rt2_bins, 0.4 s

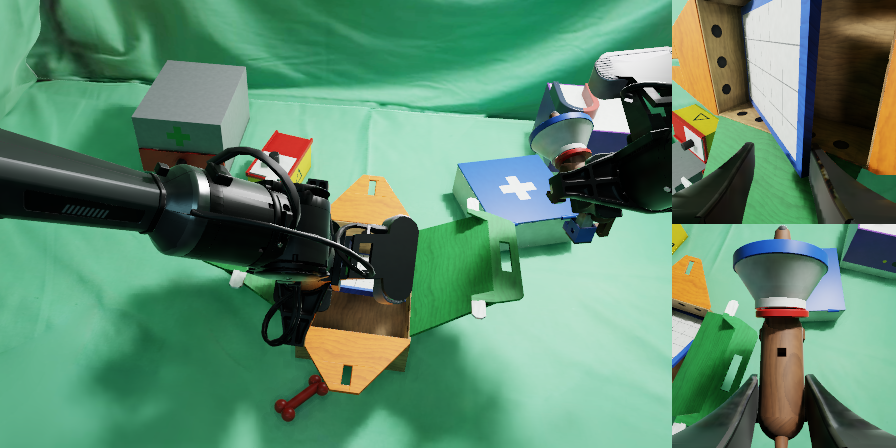R 319 -205 215, 57 16 -81, 27 -96 0, 30. L 292 66 100, 57 -1 -82, -82 4 -57, 37. Camera -130 16 575, 72 5 -69, 10 -99 4

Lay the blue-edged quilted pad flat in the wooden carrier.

0 128 128 128 128 128 128 255 126 128 111 129 173 129 126
